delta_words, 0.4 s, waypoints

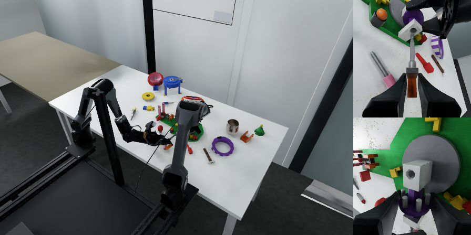R 49 893 1001, -39 86 33, 66 51 -55, 48. L -49 899 889, 83 50 24, 55 -71 -45, 17. Camera 948, 0 63 77, 100 -1 0

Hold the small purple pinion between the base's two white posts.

R right 0 tipaway 0 close 12 L right 7 up 1 away 4 cw 1 close 16
